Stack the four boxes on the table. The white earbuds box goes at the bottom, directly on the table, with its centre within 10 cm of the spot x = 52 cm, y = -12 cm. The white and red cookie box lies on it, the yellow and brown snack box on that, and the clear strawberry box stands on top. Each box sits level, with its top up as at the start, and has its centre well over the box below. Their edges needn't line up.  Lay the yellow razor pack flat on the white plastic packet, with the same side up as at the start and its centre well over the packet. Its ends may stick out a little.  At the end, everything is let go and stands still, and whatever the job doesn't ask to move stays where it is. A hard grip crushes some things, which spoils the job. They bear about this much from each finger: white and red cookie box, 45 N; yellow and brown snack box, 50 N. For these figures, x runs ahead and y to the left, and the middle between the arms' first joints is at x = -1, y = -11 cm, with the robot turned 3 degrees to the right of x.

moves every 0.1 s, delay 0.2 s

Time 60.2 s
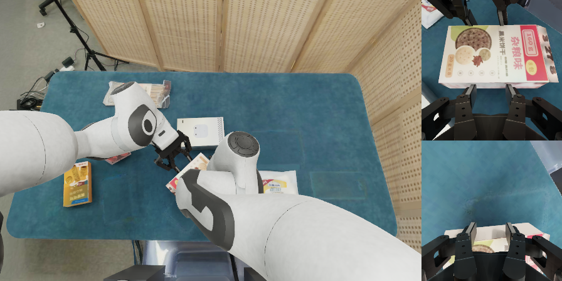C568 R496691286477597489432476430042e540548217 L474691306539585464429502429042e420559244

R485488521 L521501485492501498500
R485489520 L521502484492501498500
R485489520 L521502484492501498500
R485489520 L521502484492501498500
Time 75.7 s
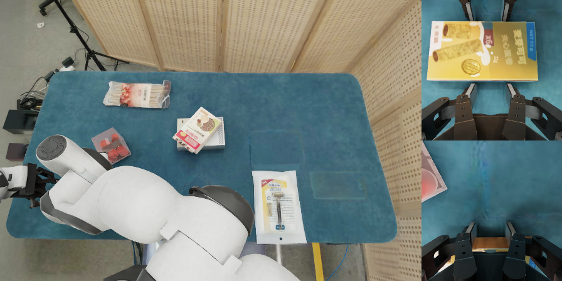C568 R390710293484599496520499402042e493598243 L362710287537593506520498402042e392560232

R479489493501500504500 L523496502
R478481493501500505500 L524488502
R481463493501500505500 L525470503
R483446494501500505500 L528452504
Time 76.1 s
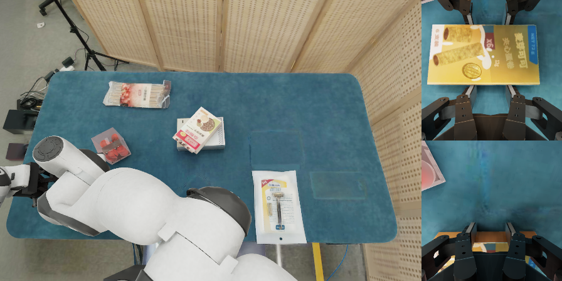C568 R388710293484599496519499402042e493598243 L362709288537593506520498402042e394559231

R484450492501500504500 L529456502500501497500
R485460489500500504500 L529466499499501497500
R484475485500500504500 L529481495498502498500
R484487483499500505500 L529493493497502498500
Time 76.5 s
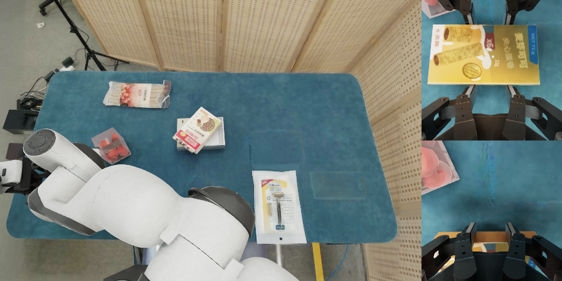C568 R388700296484599497519500402042e494595242 L362700290537593508520501402042e396557229

R484493483499500505500 L528499493497502498500
R483493483499500505500 L528500493497502497500
R483492484500500505500 L527499494497502498500
R482491485500500506500 L527499495497502498500
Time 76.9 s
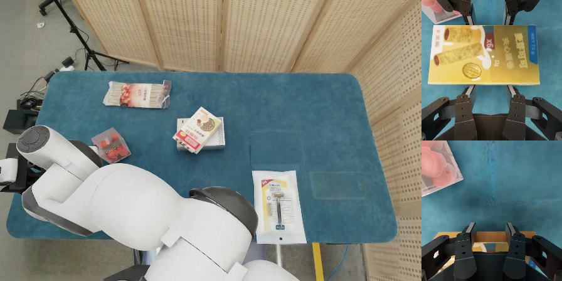C568 R389699296485599497520500402042e494593242 L363698290537593508520501402042e399555226

R482491485500500506500 L527499495497502498500
R487477487500500506500 L531484497497502498500
R492463489500500506500 L536470500497502498500
R504444494500501506500 L547451505497503498500
R514429497499501505500 L558436508497503498500
R511440494499501506500 L554448504498503498500
R520442495499501506500 L564451506498504498500
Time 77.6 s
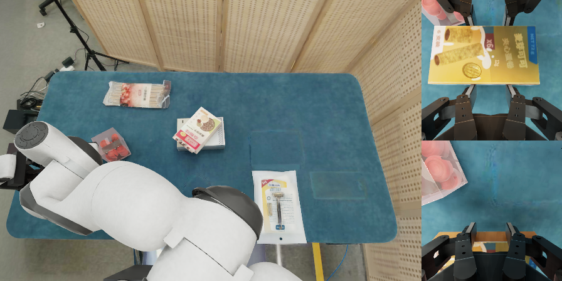C568 R392691299486599498518501402042e497588242 L366690293537593508519500402042e403552223

R528448496499501506500 L572457506497504498500
R532458497498501506500 L576466508496504498500
R533463499498501507500 L576473509497504498500
R530469498498501507500 L574478508497504499500
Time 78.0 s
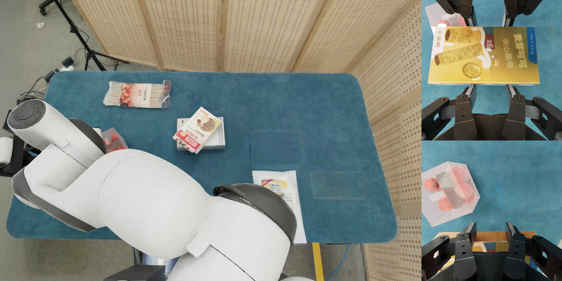C568 R404677304487599499516502401042e505577240 L378675299537593508518501402042e413548217

R518476493498500507500 L561486502497503498500
R516479493498500507500 L560490502498503498500
R517481495498501508500 L561492503498502498500
R522482499499501508500 L565492507498502497500
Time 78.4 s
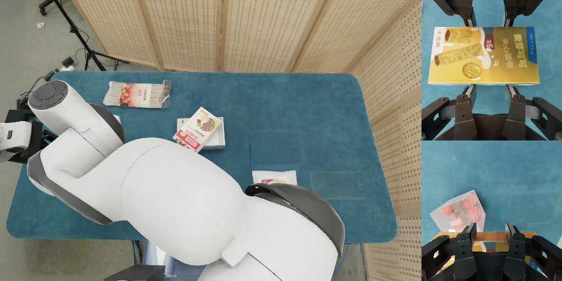C568 R417671308487599499515501401042e513570239 L391669304536593505515500401042e419546213

R516483498499501508500 L560493505499502497500
R518484499500501508500 L561494507499503498500
R518485501500501508500 L562495508499503498500
R522486503500502508500 L565495511500503498500
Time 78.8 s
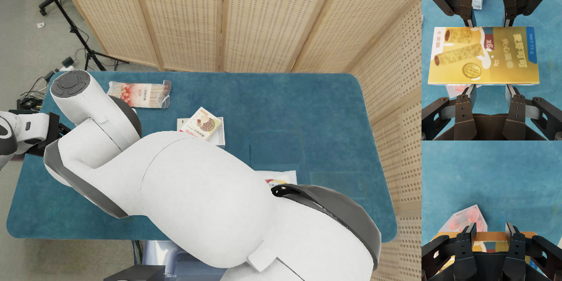C568 R428669312488599498514499401042e518566238 L402667307537593504513499401042e421546213

R515486502501502509500 L558496509
R516488503501502509500 L560497510
R517489505502502509500 L561498511500503499500
R520490507502502508500 L564499513500503499500
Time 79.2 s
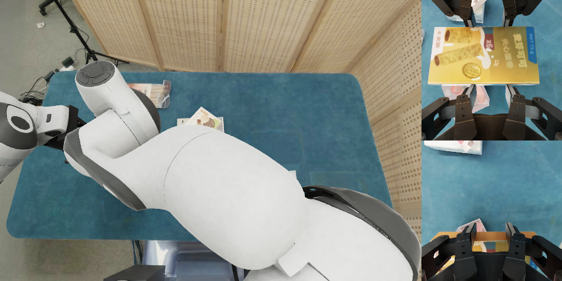C568 R439668315488599497512498401042e523563237 L413666312537593503512499401042e423546213

R514490505502502508500 L558500511500503498500
R515491506502502508500 L559502513500503498500
R517492508502502509500 L560505514499503497500
R521493510502502509500 L565507516499503497500
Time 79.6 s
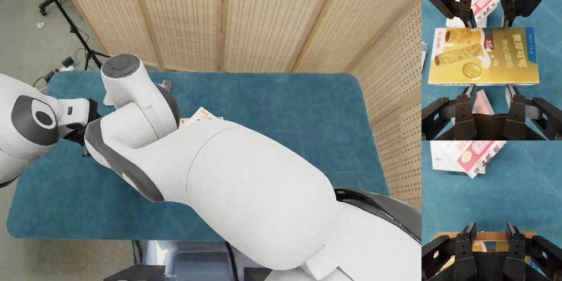C568 R450668319489599496511498401042e528560236 L424665316536593503510500401042e425546214

R515494508502502508500 L559507514499503497500
R516495509503502508500 L561508515499503497500
R517495509503503508500 L561508515499503497500
R520496511503503508500 L564509517499503497500
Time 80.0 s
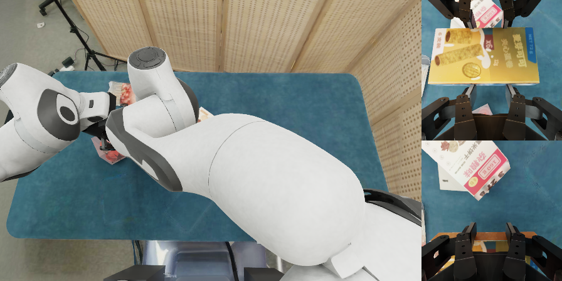C568 R462669324489599496510497401042e531559236 L435666321536593503509500400042e426547217

R514495508503502508500 L558508514499503497500
R515496509503502508500 L559509514499503498500
R515498509503503508500 L560510515499504498500
R519499511503503508500 L564512516499504499500
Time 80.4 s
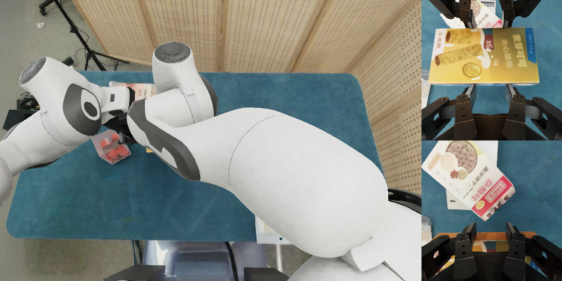C568 R473670328488599496508497400042e534559237 L447667325537593502508500400042e426548222

R512498508504503508500 L557511513499504499500
R513502509504503507500 L558514514500504499500
R512505510504503507500 L558517514500504499500
R512507510503502507500 L558519514500504499500
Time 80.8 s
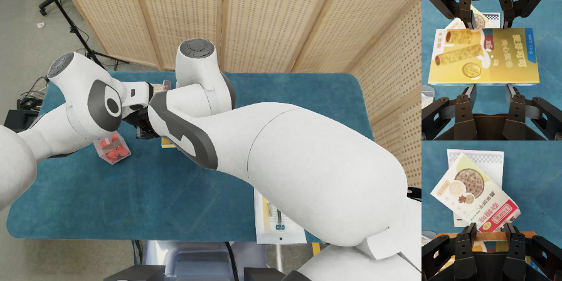C568 R485673333488599496506497400042e537559238 L459670331537593502506500400042e426551229

R508506509503502507500 L554518513499503499500
R502510508503502508500 L547520511
R494511506503502508500 L540521509
R489512505503501508500 L535520507
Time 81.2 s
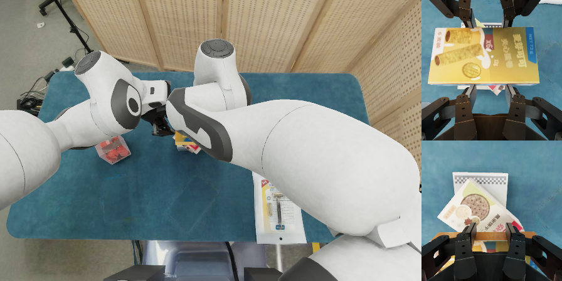C568 R495677336488599496504497400042e539559240 L468675334537593501504499400042e426554235

R486511503503501507500 L532518505
R485508502503501507500 L531514505
R484506502503501507500 L530511504501502499500
R483504502503501507500 L530509504
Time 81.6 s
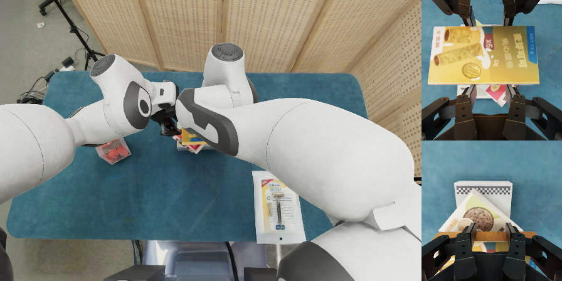C568 R498681337488599496504497400042e540561242 L471680335538593500504498400042e426556240

R483503501503501507500 L529508504
R483503501503501507500 L529508503
R482503501503501507500 L529507503
R481501500503501506500 L527505502
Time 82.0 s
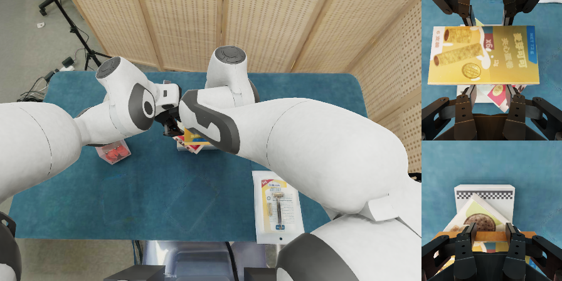C568 R499683338487599496504497400042e540561243 L473682336538593500503498400042e426558242

R480499500503501506500 L526502502
R478497499503501506500 L525501501
R478496499504501506500 L524499501
R478496499504501506500 L524499501
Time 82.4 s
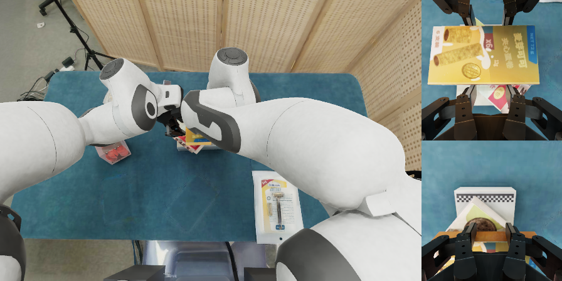C568 R500685338487599496504497400042e540562244 L473683336538593499503498400042e426558243

R478496499503501506500 L524499501
R478496498503501506500 L524500500
R478496498503501506500 L524500500
R478499497503501506500 L525503499
R479502496503501506500 L525506498
R479505495503501506500 L525510497
R479508495503501506500 L525512497
R482509496503501506500 L522513497
R484509497503501506500 L518513498
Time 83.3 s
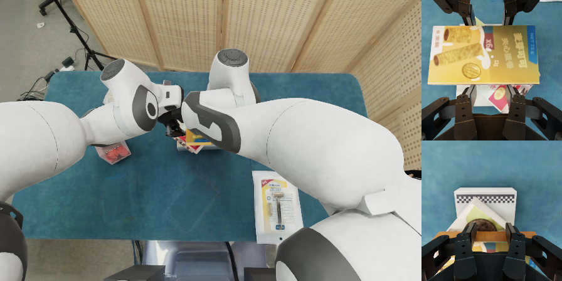C568 R500686338487599497503497400042e540562244 L474685336538593499503498400042e426559244

R491505498503501505500 L510509499502501501500
R499501499503501504500 L503504500503501503500
R512495499503501504500 L490497499503501503500
R526490499502501504500 L477492499503501503500
